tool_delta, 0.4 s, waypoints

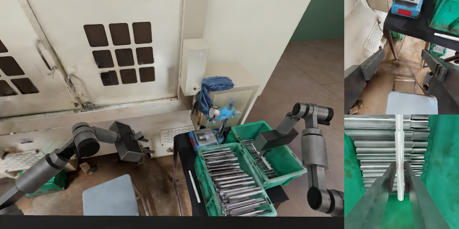R 447 698 401, 0 100 0, 96 0 27, 12. L -91 630 401, 56 76 32, 49 0 -87, 60. Base. Camera 773, 1 72 69, 100 -2 0

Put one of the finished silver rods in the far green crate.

R500499508500500500488 L500500500500500500501 B500500500
